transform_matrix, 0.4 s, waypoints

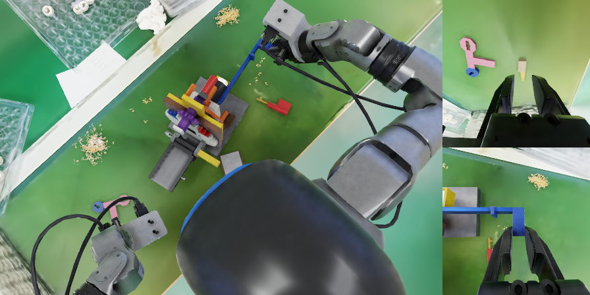R 256 -293 113, 57 13 -81, 23 -97 1, 16. L 180 200 56, 4 17 -98, -96 26 1, 25. Camera 91 14 765, 14 -13 -98, -69 -72 0
right matrix: 0.786 0.229 0.574 0.256 0.192 -0.973 0.126 -0.293 0.587 0.011 -0.809 0.113; gripper: 0.016
left matrix: -0.260 -0.965 0.038 0.180 -0.949 0.263 0.174 0.200 -0.178 0.009 -0.984 0.056; gripper: 0.025

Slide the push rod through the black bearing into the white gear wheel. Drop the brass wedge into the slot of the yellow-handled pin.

right matrix: 0.786 0.229 0.574 0.256 0.192 -0.973 0.126 -0.293 0.588 0.011 -0.809 0.113; gripper: 0.000
left matrix: -0.274 -0.960 0.058 0.181 -0.941 0.280 0.192 0.205 -0.201 -0.002 -0.980 0.013; gripper: 0.026
